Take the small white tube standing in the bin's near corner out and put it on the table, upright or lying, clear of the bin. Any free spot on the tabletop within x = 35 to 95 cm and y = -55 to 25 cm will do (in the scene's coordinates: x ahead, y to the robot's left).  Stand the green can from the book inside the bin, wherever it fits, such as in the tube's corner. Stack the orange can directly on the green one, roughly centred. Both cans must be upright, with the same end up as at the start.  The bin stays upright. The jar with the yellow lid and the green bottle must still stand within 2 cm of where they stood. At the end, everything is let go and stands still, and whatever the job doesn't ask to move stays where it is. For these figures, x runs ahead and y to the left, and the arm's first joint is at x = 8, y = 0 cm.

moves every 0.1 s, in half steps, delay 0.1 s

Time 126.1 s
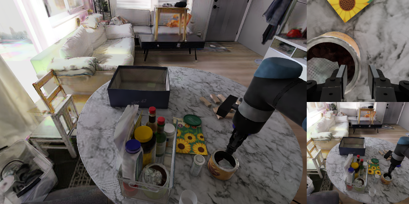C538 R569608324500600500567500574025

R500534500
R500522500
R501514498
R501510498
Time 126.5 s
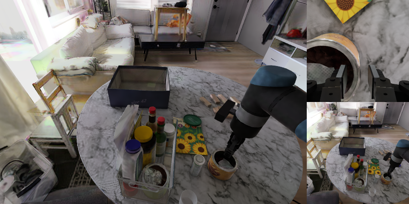C538 R570612325500600501567500574025

R500510497498500499475
R500506500498500499475
R500504500500500500476
R500502500500500500490
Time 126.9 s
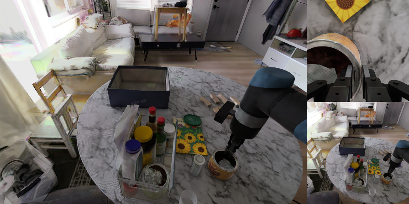C538 R570613325500600500567500574010

R498462499500500500491
R500420497498500499491
R481386496500492500491
R461382492500486500491
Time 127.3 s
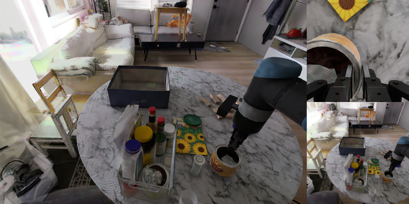C538 R569602324500600500567500574010

R432392485502480501491
R415402481502480501491
R398416478500478500491
R394420476500480500491
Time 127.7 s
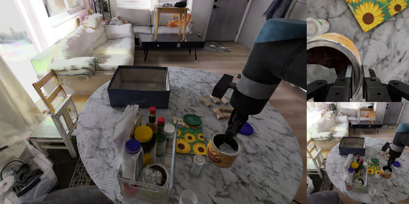C538 R553582321500600500555500583010

R430452484500488500491
R470480493
hold
hold
